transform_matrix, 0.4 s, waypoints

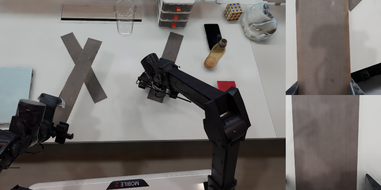R 405 -149 13, 31 -13 -94, -38 -92 0, 85. L 233 216 132, 45 -17 -87, -34 -94 0, 57. Camera -3 10 859, 41 -10 -91, -8 -99 7
right matrix: 0.870 -0.384 0.310 0.405 -0.362 -0.923 -0.128 -0.149 0.336 -0.001 -0.942 0.013; gripper: 0.085
left matrix: 0.821 -0.345 0.455 0.233 -0.302 -0.939 -0.167 0.216 0.485 0.000 -0.875 0.132; gripper: 0.057

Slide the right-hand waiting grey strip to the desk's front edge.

right matrix: 0.871 -0.385 0.306 0.405 -0.364 -0.923 -0.125 -0.150 0.331 -0.002 -0.944 0.008; gripper: 0.048
left matrix: 0.821 -0.345 0.455 0.233 -0.302 -0.939 -0.167 0.216 0.484 0.000 -0.875 0.132; gripper: 0.044
